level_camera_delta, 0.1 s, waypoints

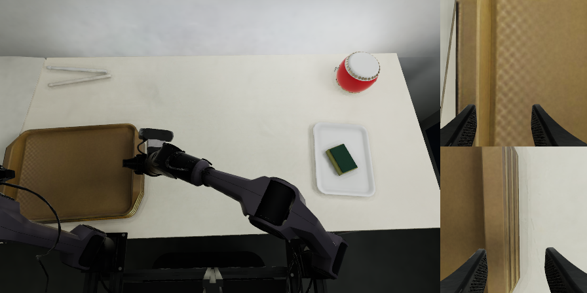R -190 812 252, -39 89 23, 92 39 7, 46. L -615 817 222, 9 94 33, 99 -13 9, 46. Camera 942, 2 93 36, 100 -2 0

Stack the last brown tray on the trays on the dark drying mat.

R516498492500500500501 L514498488500501500501
